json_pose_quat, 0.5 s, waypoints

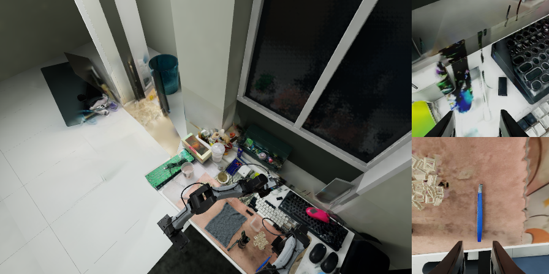R 307 -239 106, -19 3 -98, -9 -100 -1, 24. L 560 -12 139, 73 -36 -58, -45 -89 -1, 35. Camera -39 -81 1301, 41 42 -81, 71 -70 0
{"right": {"position": [0.307, -0.239, 0.106], "rotation": [0.012, -0.994, 0.045, 0.097], "gripper": 0.024}, "left": {"position": [0.560, -0.012, 0.139], "rotation": [0.102, 0.864, -0.208, 0.447], "gripper": 0.035}}

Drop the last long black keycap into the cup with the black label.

{"right": {"rotation": [0.011, -0.994, 0.045, 0.097]}, "left": {"position": [0.579, -0.054, 0.070], "rotation": [0.123, 0.859, -0.252, 0.428], "gripper": 0.034}}
